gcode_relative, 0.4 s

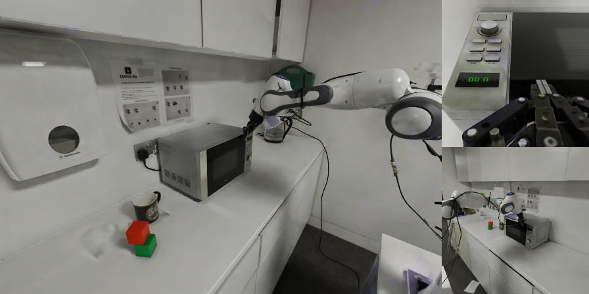R 810 -110 239, 49 3 -87, -4 100 1, 0. Camera 301 697 549, 60 -72 -36, -77 -64 0

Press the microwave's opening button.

G91 G1 X-20.1 Y-4.0 Z-2.1 A0.1 B0.4 C0.1 S0.0
